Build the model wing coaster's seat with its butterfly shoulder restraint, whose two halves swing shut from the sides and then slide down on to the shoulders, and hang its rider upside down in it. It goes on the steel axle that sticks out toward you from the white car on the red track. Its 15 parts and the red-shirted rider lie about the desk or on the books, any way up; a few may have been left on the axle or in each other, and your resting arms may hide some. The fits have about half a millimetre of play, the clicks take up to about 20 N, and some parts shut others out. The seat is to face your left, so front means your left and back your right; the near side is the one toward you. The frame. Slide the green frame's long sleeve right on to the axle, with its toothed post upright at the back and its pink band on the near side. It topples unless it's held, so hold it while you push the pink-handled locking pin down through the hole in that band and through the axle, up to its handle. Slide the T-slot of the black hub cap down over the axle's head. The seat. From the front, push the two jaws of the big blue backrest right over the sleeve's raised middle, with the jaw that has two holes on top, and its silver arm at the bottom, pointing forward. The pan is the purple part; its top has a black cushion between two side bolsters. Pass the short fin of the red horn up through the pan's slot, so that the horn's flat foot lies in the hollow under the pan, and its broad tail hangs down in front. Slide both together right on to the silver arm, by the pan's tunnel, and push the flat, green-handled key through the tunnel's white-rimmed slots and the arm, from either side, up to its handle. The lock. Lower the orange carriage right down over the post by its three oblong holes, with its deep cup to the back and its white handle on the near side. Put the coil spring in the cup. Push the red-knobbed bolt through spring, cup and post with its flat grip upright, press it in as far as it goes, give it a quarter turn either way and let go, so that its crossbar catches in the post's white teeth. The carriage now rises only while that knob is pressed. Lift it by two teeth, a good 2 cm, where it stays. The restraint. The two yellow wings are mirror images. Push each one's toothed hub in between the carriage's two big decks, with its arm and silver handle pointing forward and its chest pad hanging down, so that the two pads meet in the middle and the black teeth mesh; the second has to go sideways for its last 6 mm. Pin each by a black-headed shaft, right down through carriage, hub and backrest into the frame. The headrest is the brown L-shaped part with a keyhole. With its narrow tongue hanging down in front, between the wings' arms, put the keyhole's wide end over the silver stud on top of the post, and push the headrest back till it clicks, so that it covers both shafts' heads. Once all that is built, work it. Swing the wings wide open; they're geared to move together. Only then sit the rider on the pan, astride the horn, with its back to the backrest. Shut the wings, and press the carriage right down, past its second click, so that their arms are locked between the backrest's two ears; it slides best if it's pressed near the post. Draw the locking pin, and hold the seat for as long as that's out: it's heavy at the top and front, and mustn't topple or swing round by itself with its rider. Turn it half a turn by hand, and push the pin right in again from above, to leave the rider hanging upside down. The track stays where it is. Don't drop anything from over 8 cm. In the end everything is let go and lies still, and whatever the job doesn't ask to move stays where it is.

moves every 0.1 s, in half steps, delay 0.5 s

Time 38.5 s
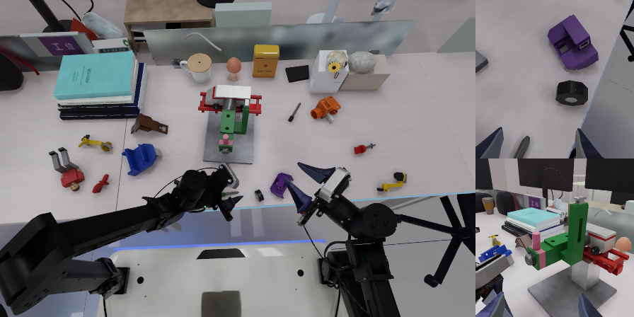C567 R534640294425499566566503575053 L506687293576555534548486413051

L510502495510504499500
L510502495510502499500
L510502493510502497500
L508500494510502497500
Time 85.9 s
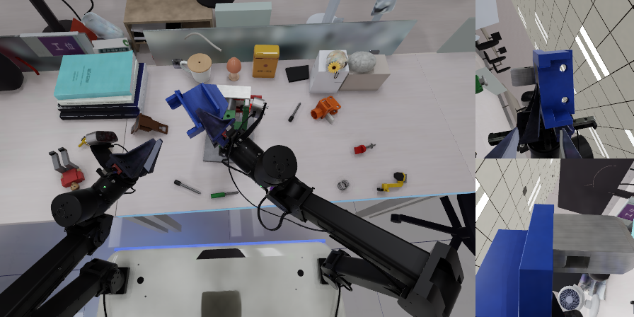C567 R481608314427476563490596525012 L464616301571461559490412454030

R484486491478488539490
R484486491478488539490
R486482491480486541490
R488484491480486541490
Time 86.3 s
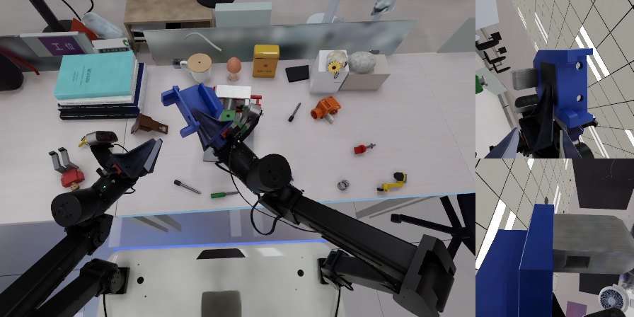C567 R479605312431467564466593512012 L464616301571461559490412454030

R489486489480484539490
R489488487480484539490
R489488487480484539490
R491490488482484539490
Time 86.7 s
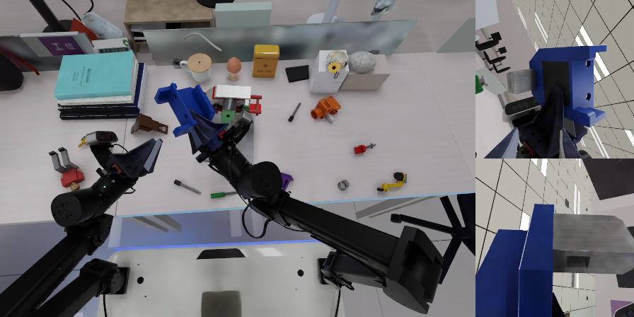C567 R477603311436459565445583498012 L464616301571461559490412454030

R491492488482482537490
R493494488482480537490
R491494486482480537490
R493496486482482535490
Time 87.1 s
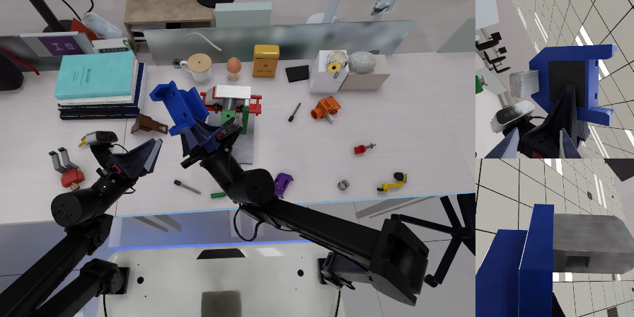C567 R475601309441452565427566483012 L464616301571461559490412454030

R493498488484482531490
R494500494491488520490
R494500498496494508490
R494500498
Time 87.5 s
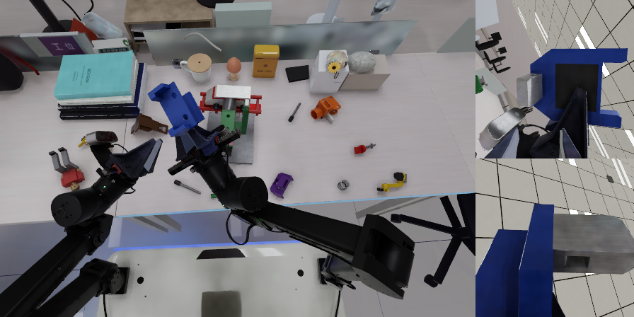C567 R474599306448445565415542467012 L464616301571461559490412454030

R494500498
R494502498
R494502498
R494502498
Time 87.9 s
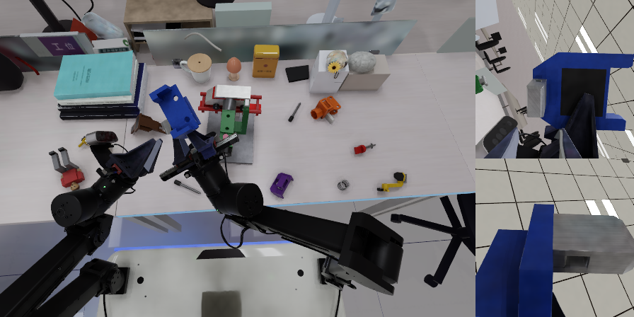C567 R474599305451442565413531461012 L464616301571461559490412454030

R494502500
R496502500
R496502500
R496502500
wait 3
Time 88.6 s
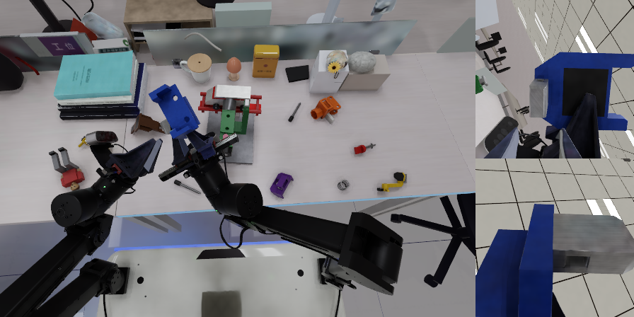C567 R473599305451442565413530461012 L464616301571461559490412454030

hold
L513496515
L523490523502500498500
L525486527
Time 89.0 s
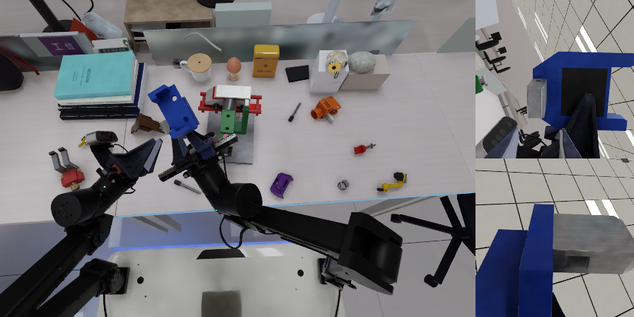C567 R473599305450443565413531461012 L464616301571461559490412454030

L519486523
L509490512
L507490510
L509488511502498498500
L509490512
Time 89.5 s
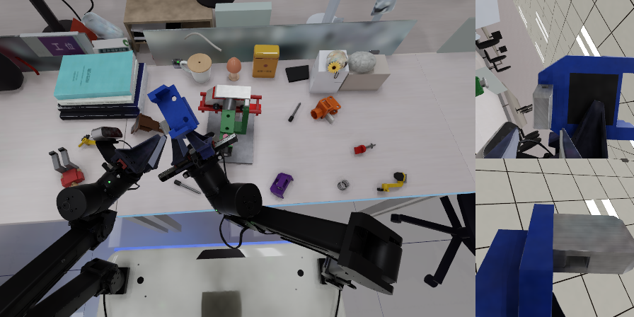C567 R473599305450443565413531461012 L467616305571461559490412454030

L509490511
L509488511
L511490513
L507496510
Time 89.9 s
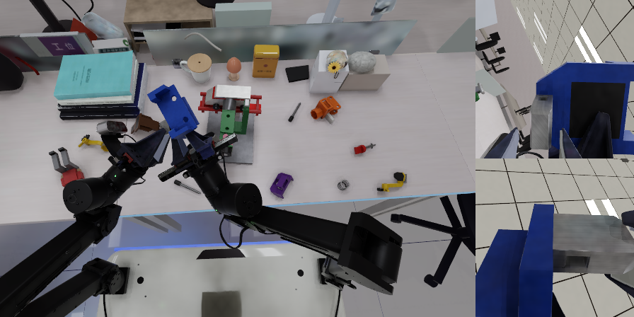C567 R473599305450443565413531461012 L469614307571460559489412453030

L502498506500498500471
L500498504500498500471
L500498502500498500486
L500498502500498500487
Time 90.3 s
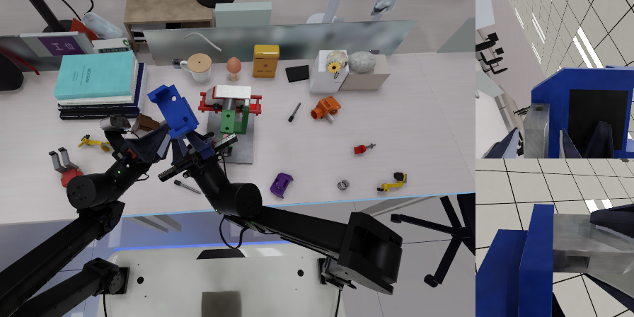C567 R473599305450443565413531461012 L471613309570459558489413453030

L500498504500498500487
L500498502500498500487
hold
hold
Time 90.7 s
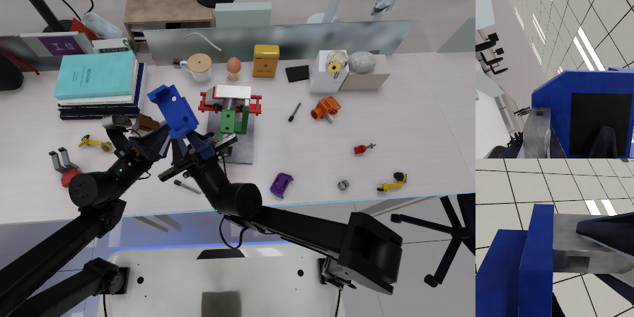C567 R473599305450443565413531461012 L471613309570460559489412453015

hold
hold
R500500498500500500514
R500500498500500500512
R500500500500500500509
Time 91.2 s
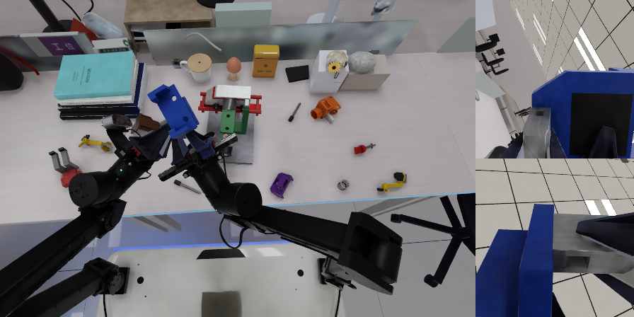C567 R473599305450443565413531461012 L471613309570460559490412453015

R502502504
R502502504
R502502502
R502502502
hold
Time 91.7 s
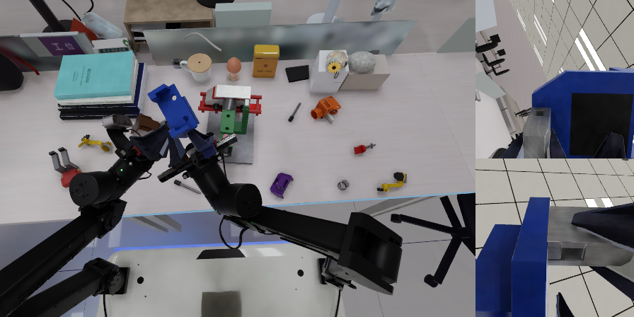C567 R473599304450442564414530460022 L472613309570460560490412453015

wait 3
R513518483 L500498500
R526534465 L500500500
R538540456502502498500
R546538458506506494500
R533522476504506496500
R522502497511512489500
R521496511515516477500
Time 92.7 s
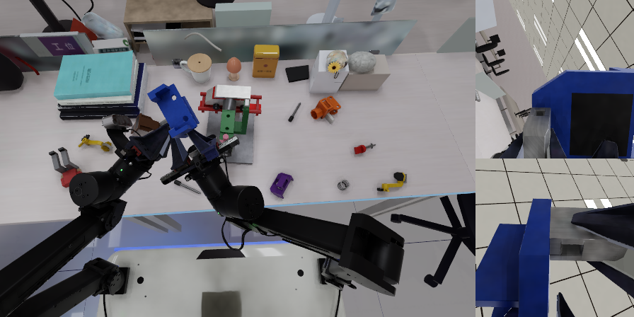C567 R476604300449443564414532460022 L472613309570460559490412453015

R521496517520518469500 L509516516494504506490
R517500519520520467500 L518534533491510514490
R511504517520518467500 L522550545487514517490
R511504515518516469500 L520558547485516517490
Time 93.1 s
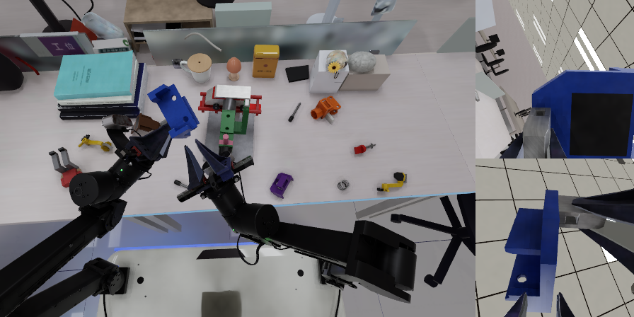C567 R482606296449442564414538466022 L472613309570460559490412453015

R508504508513512477500 L514544535489512513490
R508506508511510477500 L510546533489514513490
R509508511513512477500 L510552537489516513490
R509506511513512477500 L508560538487516513490
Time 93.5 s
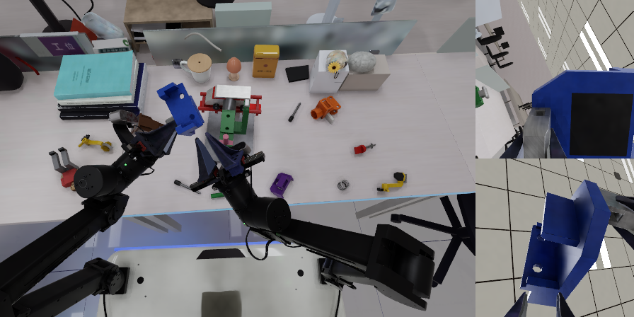C567 R487605300447443563419555481022 L474618314575467557493410458015

R511508511513512477500 L506564534485516511490
R514508509513512475500 L502564532485518511490
R512508509511512475500 L498562530485518511490
R512510509511512475500 L495562526486518509490
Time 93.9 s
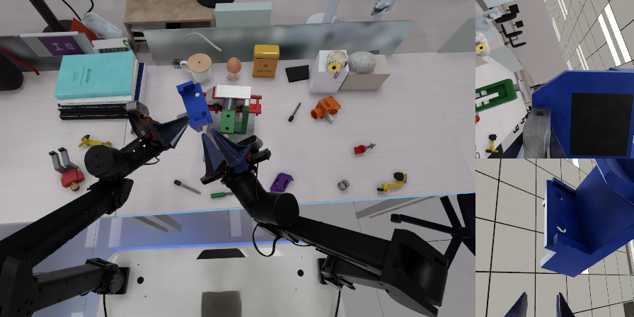C567 R489604301444445562426567492022 L477628322583479552497406466015

R511512511513512475500 L493568524486518507490
R511512511513510477500 L491568522486518507490
R512512507513510477500 L487566517486518505490
R514512507513512475500 L483566515484518505490
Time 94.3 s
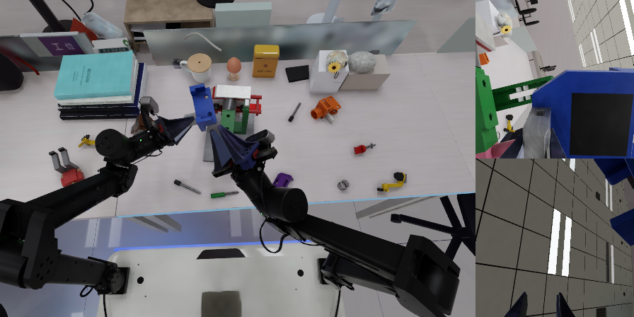C567 R493604303442447562436576504022 L477641329589489544500403476015

R514512507511512475500 L483566511484518505490
R518514509513512473500 L490568507484518503490
R520518509516514469500 L494574504482520501490
R512516507511510477500 L496552500486516501490
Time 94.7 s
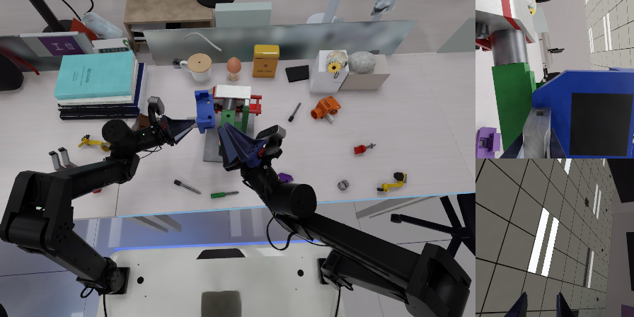C567 R496605305439450562447583516022 L475654334594497534502401485015

R514516505511510475500 L518522495494508500490
R520520505516514471500 L542504492
R524522505518516465500 L534504494
R526524505518516463500 L514504497
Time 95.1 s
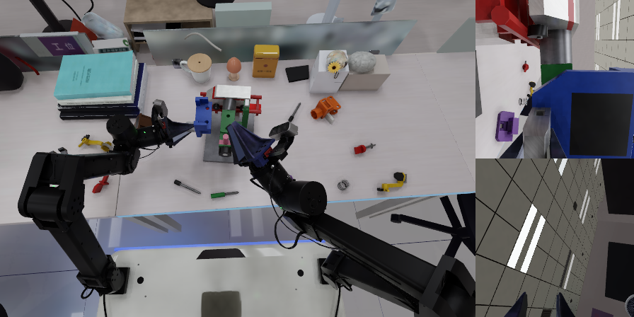C567 R500606306437454562463589528022 L472667336597501524502400496015

R526526503518514463500
R524528503518514463500 L496502502
R524530501518514463500
R526532501518512463500
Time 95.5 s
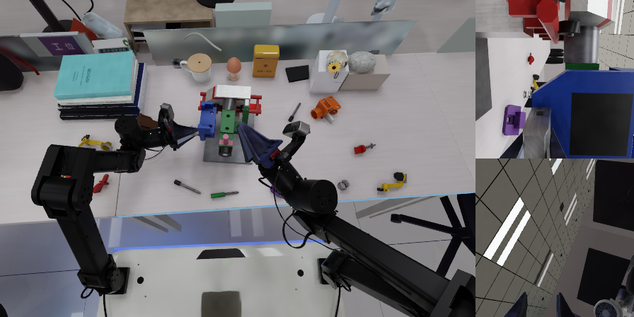C567 R505608306434458563480590539022 L478670335598502520502400498015

R526534499518512463500
R526534497518512463500
R526534495518512461500
R528536495518510461500
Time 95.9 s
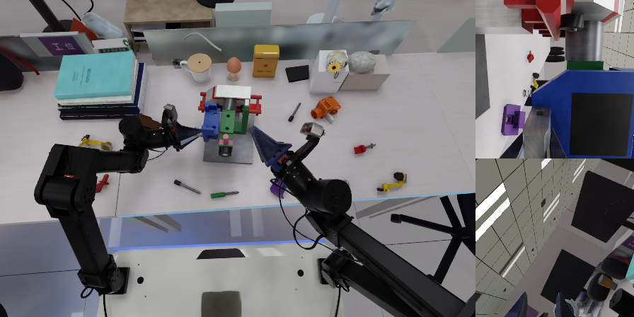C567 R511611306432465564504586552022 L477670336598502521502400498015

R526540495518510461500
R526542493518510463500
R526542491518508463500
R527542489518508461500
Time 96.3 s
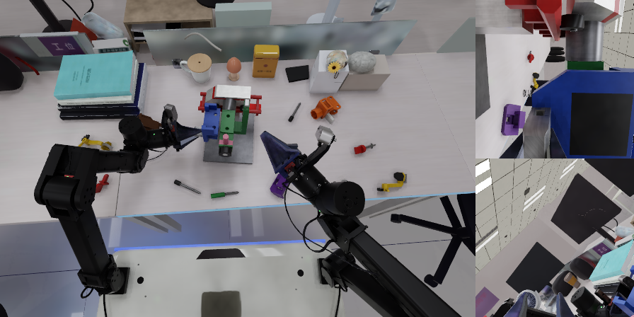C567 R517615305429472565526575561022 L477670336598502521502400498015

R525544487518506461500
R525546487518506461500
R525548485518506463500
R523548485518504463500
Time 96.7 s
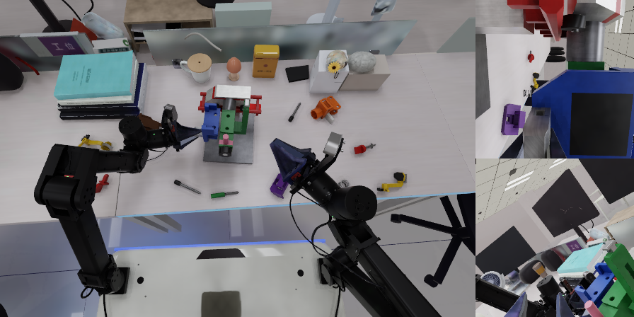C567 R523621303428479566545558568022 L477670336598502521502400499015

R512534493509502476500
R510530493507502478500
R512530491509502478500
R512532491507502480500
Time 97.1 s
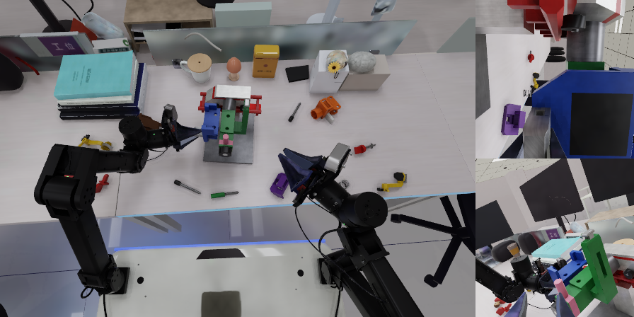C567 R528628300426488566559535573022 L477670336598502521502400499015

R508528494505502484500
R508522496503502488500
R506520496503500488500
R506520496503500488500
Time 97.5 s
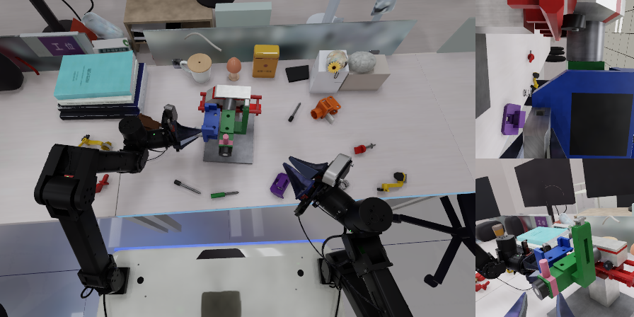C567 R531633297426493566564519574022 L477670336598502521502400499015

R506520496503500490500
R506520496505502490500
R504518498502502492500
R504512502
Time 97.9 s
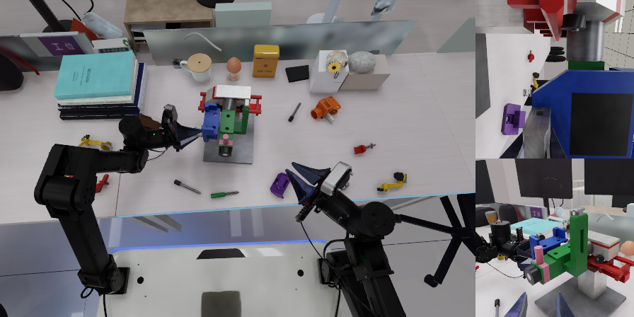C567 R533636295425496567566510574022 L477670336598502521502400499015

R502508504
R502506504
R502506504
R500506502
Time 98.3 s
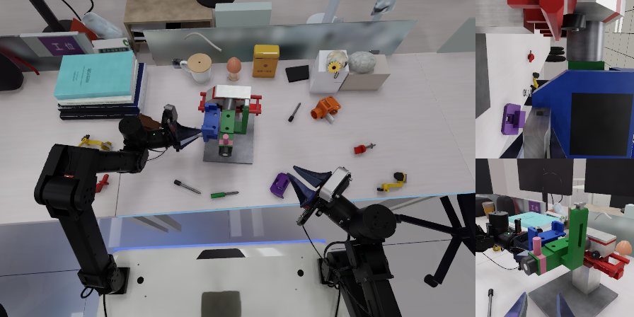C567 R534639294425497567567502575022 L477670336598502521502400499015

R500504502
hold
hold
hold
hold
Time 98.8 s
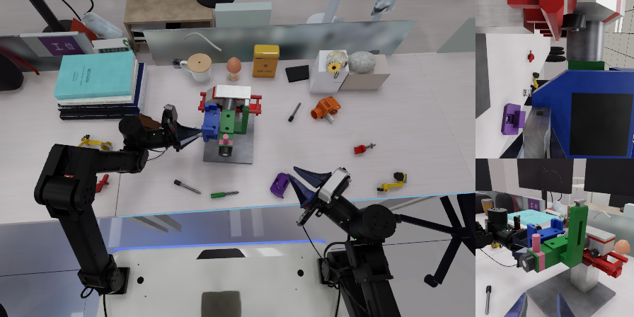C567 R534639294425498567567502575022 L477670336598502521502400499015

L500500502
L500500504498498500490
L504500504
L508500502
L510498503
L510498505
L514498503
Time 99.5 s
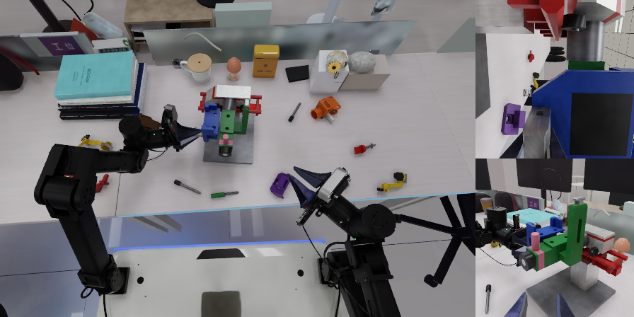C567 R534640294426499567567503574022 L477671336598502521502400499015

L514498503
L512498503
L512498505
L512498505
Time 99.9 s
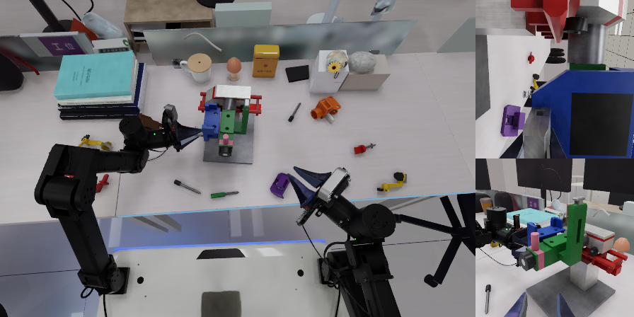C567 R534640294426499567567503574022 L478671336598502522502400500015

L514500503
L512500503
L514500503
L518500501
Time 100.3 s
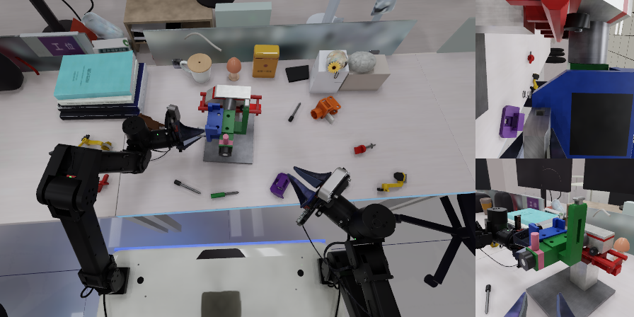C567 R534640294426499567567503574022 L480671336598502522502400500015

L522500501
L520500503
L520500503
L518500503
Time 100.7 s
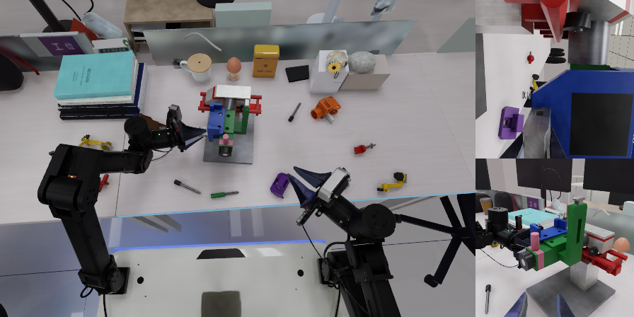C567 R534640294426499567567503574022 L481671336597502522502400500015

L512500503
L506500502
L504500502
L504500502
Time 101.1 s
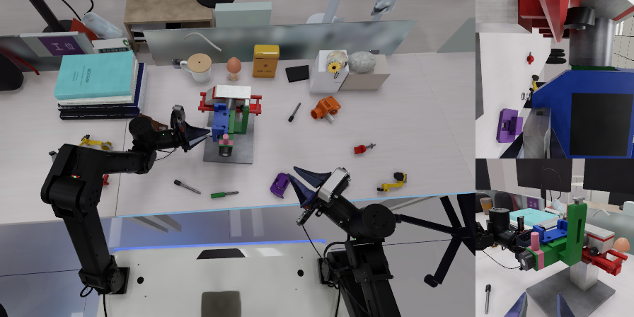C567 R534640294426499567567503574022 L485671336598503522503400500015

L504500502
L504500502
hold
hold
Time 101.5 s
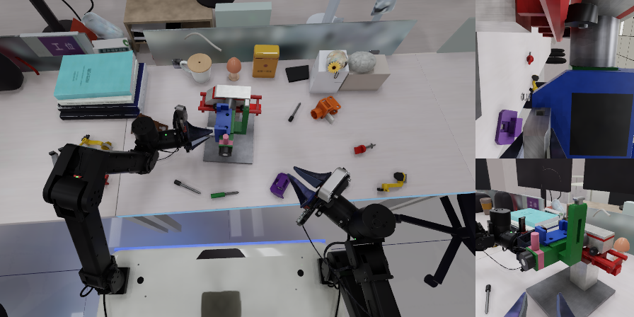C567 R534640294426499567567503574022 L486671336598503522503400500015

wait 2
L502500496502502500490
L504500492502506500490
L511500489502506500490
L515500483502508500490
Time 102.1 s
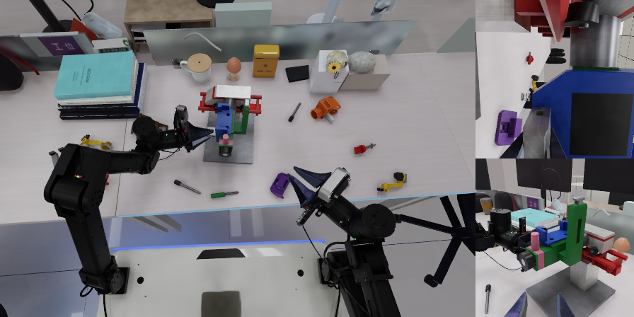C567 R534640294426499567567503574022 L486671336598502522502400500015

L513500485500508500490
L513500485500508500490
L513500485500508500490
L509500488500506500490
L504500492500504500490
L502500494
L498500498500502500490
L494500502500500500490
L492500504
L494500504
L494500502
L494500502
L494500502
L496500502
hold
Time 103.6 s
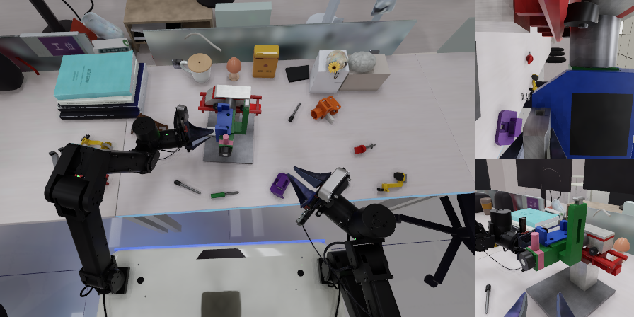C567 R534640294426499567567503574022 L486671336598502521502400499015

L498500500500498500514
L498500500500498500512
L498500500500498500508
hold
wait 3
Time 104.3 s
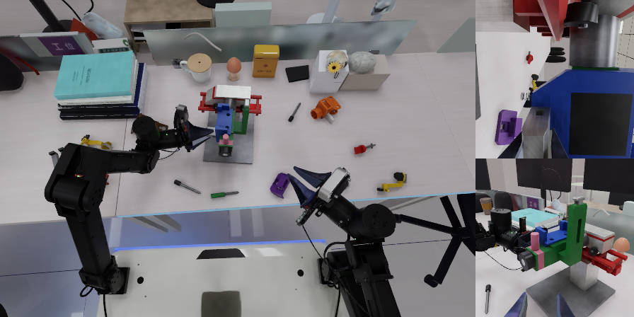C567 R534640294426499567567503574022 L486670336598502521502400499025

hold
hold
hold
R501510512492502494540 L474500495
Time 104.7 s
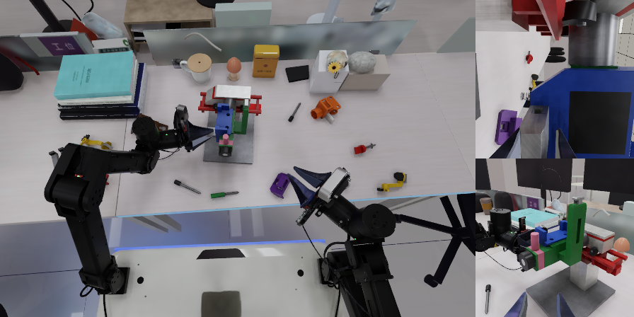C567 R534640294426499567567503574022 L486671335598502521502400499025

R503520524487506489540 L448500489
R504534532481510481540 L433484485510498503500
R506542536477510477532 L435470479518498505500
R503528522485506483519 L463476484516500503500
R503532518485504481507 L483472485522498505500
R503540522479502477500 L489458481530494510500
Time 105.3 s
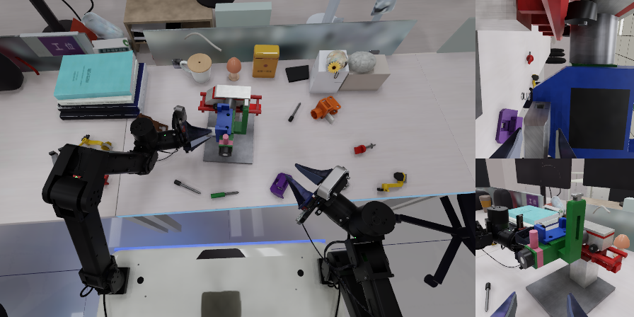C567 R534641297427504568568504573056 L481671335597502523502400501025

R505554524475502471500 L489444479539490512500
R505558518474502469500 L487450479539488512500
R507554512476498467500 L487458477537488512500
R507554510476496467500 L487458477537488514500
